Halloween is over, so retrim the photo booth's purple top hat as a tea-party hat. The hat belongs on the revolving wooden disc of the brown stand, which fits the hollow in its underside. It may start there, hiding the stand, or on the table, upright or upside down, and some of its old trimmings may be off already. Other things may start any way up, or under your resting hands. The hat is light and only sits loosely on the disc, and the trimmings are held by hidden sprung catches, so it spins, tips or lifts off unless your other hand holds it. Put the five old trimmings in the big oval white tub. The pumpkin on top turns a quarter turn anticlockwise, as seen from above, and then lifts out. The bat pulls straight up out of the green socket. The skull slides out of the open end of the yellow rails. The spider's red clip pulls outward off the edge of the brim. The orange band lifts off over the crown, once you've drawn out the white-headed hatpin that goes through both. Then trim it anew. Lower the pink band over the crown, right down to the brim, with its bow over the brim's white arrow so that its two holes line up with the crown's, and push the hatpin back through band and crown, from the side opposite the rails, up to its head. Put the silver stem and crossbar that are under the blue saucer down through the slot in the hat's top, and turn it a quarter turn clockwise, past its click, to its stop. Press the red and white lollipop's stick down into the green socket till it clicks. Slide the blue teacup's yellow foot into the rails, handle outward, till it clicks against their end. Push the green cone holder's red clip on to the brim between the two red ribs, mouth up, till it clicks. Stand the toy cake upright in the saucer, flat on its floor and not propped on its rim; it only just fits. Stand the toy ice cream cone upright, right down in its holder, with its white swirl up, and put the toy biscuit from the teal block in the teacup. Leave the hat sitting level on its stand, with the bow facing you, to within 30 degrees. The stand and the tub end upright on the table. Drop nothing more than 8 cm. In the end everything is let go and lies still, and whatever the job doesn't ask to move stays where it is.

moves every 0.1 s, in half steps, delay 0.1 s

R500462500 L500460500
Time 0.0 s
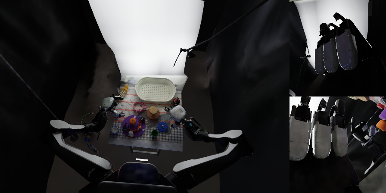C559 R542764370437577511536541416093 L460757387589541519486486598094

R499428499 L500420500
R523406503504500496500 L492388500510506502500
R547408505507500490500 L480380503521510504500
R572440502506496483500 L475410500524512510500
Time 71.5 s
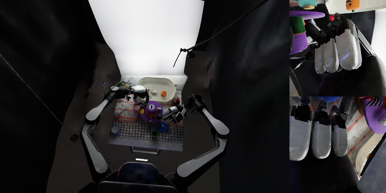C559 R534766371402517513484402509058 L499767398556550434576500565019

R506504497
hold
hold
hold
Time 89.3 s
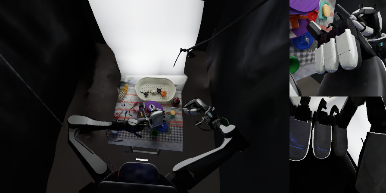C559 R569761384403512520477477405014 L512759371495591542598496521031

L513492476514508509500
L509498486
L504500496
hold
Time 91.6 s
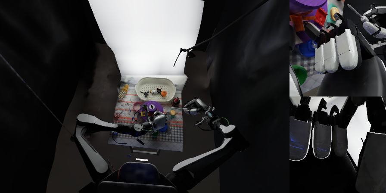C559 R569761384403512520477477405014 L514767372488587548597501523013

L499488501
L499474501
L500458500
L499446504
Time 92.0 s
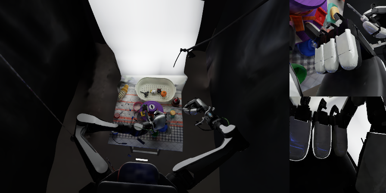C559 R569761384403512520477477405014 L514765372487587547597502523013

L499442504
L499444504
L499444501
L497444503
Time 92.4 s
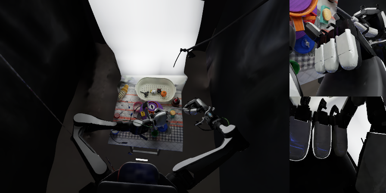C559 R569761384403512520477477405014 L514756372487587547597502523013

L497462503
L497482503
L497496503
hold
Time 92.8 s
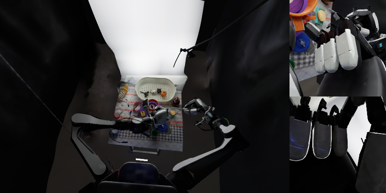C559 R569761384403512520477477405014 L514750372488587548597501523013

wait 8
L505482523497490489491
L512464547496482476491
L525426557503484469491
L532402550507488468491
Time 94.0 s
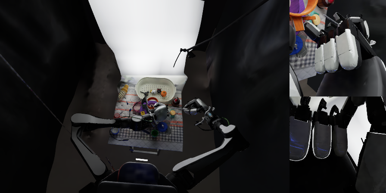C559 R569761384403512520477477405014 L515745377493589544595492531013

L542398546505490465491
L545406551499488465491
L538434561489484469491
L533456568483482472491
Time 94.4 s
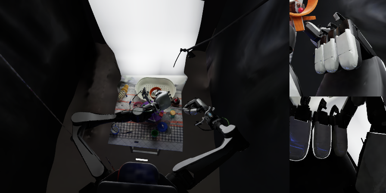C559 R569761384403512520477477405014 L522728387510589544587470540013

L521480544489490483491
L518494544487488487491
L519502551479484481491
L521508564475480480491
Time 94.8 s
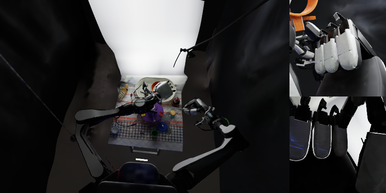C559 R569761384403512520477477405014 L525724396519592535578464552013

L513514568476476481491
L511524565475476483491
L509530561475476483491
L502538559475474483491
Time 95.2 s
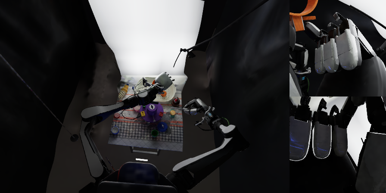C559 R569761384403512520477477405014 L527727409528593522563465570013

L497544559475474486491
L490550558475474486491
L485554556476472484491
L491538534487482493491
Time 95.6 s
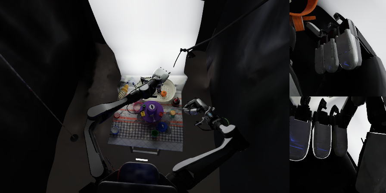C559 R569761384403512520477477405014 L525734420536592512544472585013

L487540530489482494491
L483546534485478490491
L486540531487482493491
L473546532490482496491
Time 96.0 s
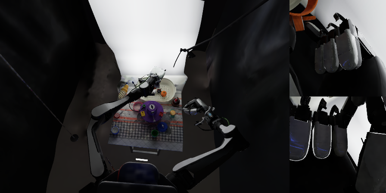C559 R569761384403512520477477405014 L522741427541591508531478593013

L469552534490478493491
L467556532490478493491
L466556525492482497491
L470550521494486497491
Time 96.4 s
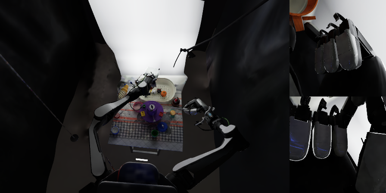C559 R569761384403512520477477405014 L516750433545589508516483597013

L476544515496488499491
L480538511497490500491
L491524506
L500522500
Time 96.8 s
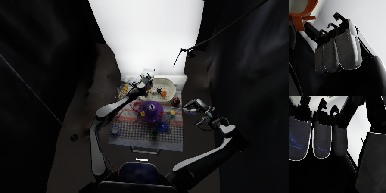C559 R569761384403512520477477405014 L510757437546588510507485599013

L506524497
L507526496
L504524496
L506522497
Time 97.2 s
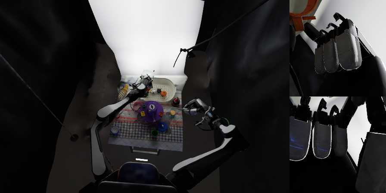C559 R569761384403512520477477405014 L510760437546588510507485599013

L504520499
L504522496
L504518496
L504512496499502501523
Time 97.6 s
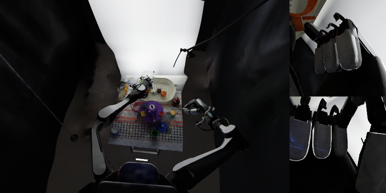C559 R569761384403512520477477405014 L510763437546588510507485599013

L506506497499500501523
L506504497500500500517
L506504497500500500511
L506504497500502500508
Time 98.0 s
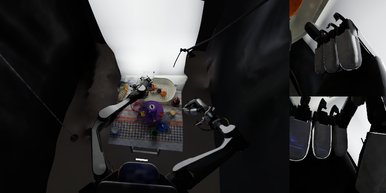C559 R569761384403512520477477405014 L510764437546588510507485599022

L506504497500502500506
L504504496500500500506
L504504496499500499505
L503504497499500501505
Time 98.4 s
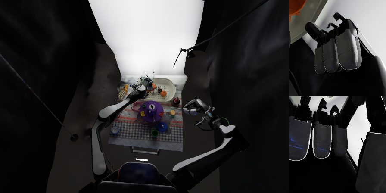C559 R569761384403512520477477405014 L510764437546588510507485599024

L503504497499502501505
L506504497499502499505
L506504497499500499505
L503504497500500500505
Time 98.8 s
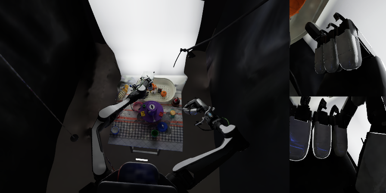C559 R569761384403512520477477405014 L510764437546589510507486599024

L503504497500500500505
L504504496500502500505
L503504497500500500505
L504504499500500500505
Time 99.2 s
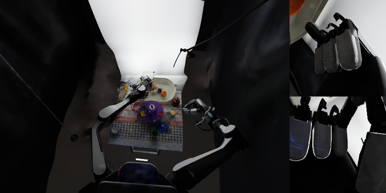C559 R569761384403512520477477405014 L510764437546588510507485599025

L503504497
L504504496
L504504496
L503504497
L504476496
L501446496
L471456473494490497500
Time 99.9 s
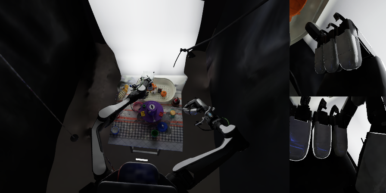C559 R569761384403512520477477405014 L510762436545589509507486599025

L435480451490480493500
L410514428489470486494
L398530418492462480494
L402550417493460482495
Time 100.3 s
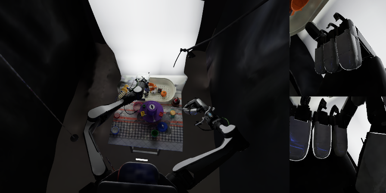C559 R569761384403512520477477405014 L501758427552585512491491599025

L410566420493462482500
L419576428493466487500
L423580436493468493500
L434558450496474496500
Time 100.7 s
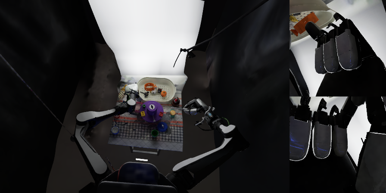C559 R569761384403512520477477405014 L486770413559577523465499594024

L447540457499482499500
L469518474500490500500
L487506490
L499502496
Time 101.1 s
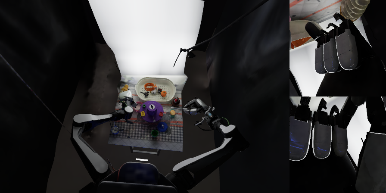C559 R569761384403512520477477405014 L478776407557576529454500589023

L501504496
L501504496
L501504499
L501504499
L500504497
L500504497
L500504497
L500502497
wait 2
L511516503
L520528509
L528534509
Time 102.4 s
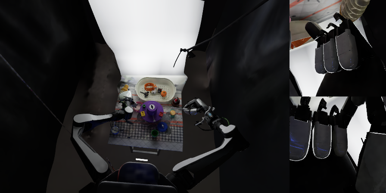C559 R569761384403512520477477405013 L478777407557576530454500589023

L530534507
L528530506
L524528504
L517520503
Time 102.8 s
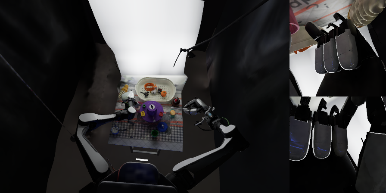C559 R569761384403512520477477405013 L482782409557576530454500589023

L511512500500502500479
L507506499500502500479
L503506497499502501488
L503506497
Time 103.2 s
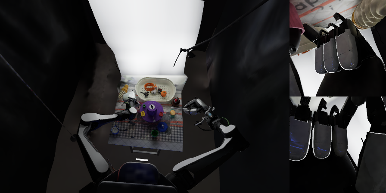C559 R569761384403512520477477405013 L484783410558576529455500589002

L503504497
L503504497
L503488497
L501472499
L501478499
L501486501
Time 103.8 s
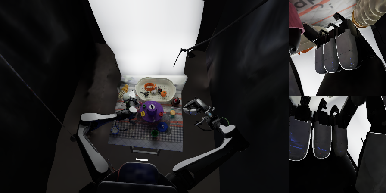C559 R569761384403512520477477405013 L484782409557577528455501589002

hold
hold
hold
L480492508497514503500
L460484517496528507500
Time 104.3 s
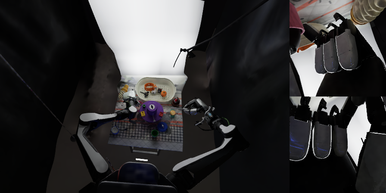C559 R569761384403512520477477405013 L484781409557577527457501590002

L425458529501530507500
L398438536506528509500
L380432526506530511500
L374436511501534510500
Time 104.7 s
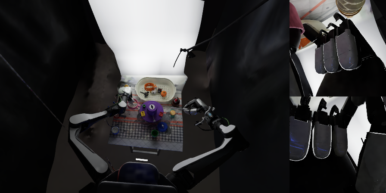C559 R569761384403512520477477405013 L472774413557581513479499598002

L401454488496544504500
L428466472492552497500
L479484464492556489500
L522492465493554482500
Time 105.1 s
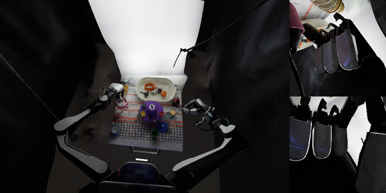C559 R569761384403512520477477405013 L458766409555583492512502599002

L561510460497556480500
L585522456499558479500
L594534444496554482500
L588546439497550489500
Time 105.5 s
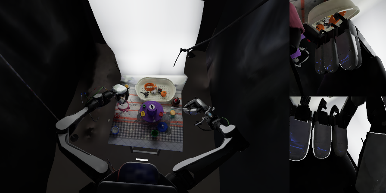C559 R569761384403512520477477405013 L467767402557576470548499588002

L560554441497540497500
L540556444496534501500
L520550461497522503500
L509542477499512504500
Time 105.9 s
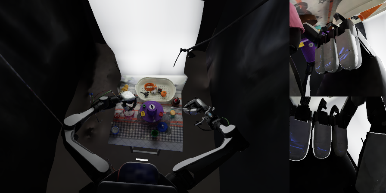C559 R569761384403512520477477405013 L478776392549575455569498573002

L504536490
L504534496
L504522496
L504512496
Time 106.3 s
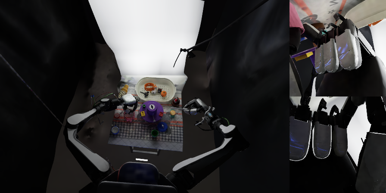C559 R569761384403512520477477405013 L478782390546576454571500571002

L503504497499502499520
L501504499499500499520
L501504499500500500515
L501504499500500500510
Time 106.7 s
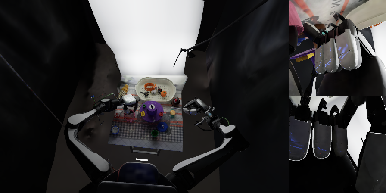C559 R569761384403512520477477405013 L478783390547575454571499570009

L503504497499500499507
L501504499497500500506
L501504499499502501505
L501502499500502500505
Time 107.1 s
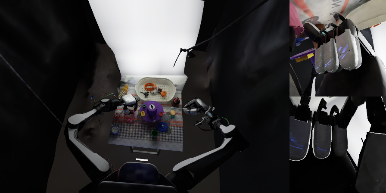C559 R569761384403512520477477405013 L478783390547575453571500571013

L501502499500500500505
L503502497500500500505
L501502499500500500505
L501502499500500500505
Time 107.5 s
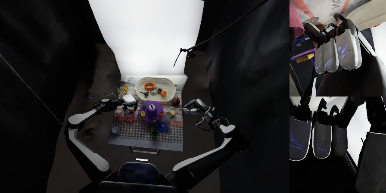C559 R569761384403512520477477405013 L478783390546575454571500570013

L501502499500500500505
hold
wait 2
L489482511
L477460525
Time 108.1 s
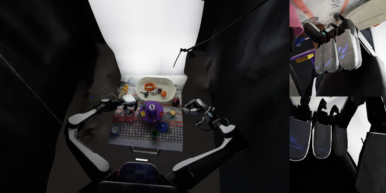C559 R569761384403512520477477405013 L478783390546575453571500570014

L470450535507502501500
L464448541514500503500
L481464524527502505508
L504474507540506503508
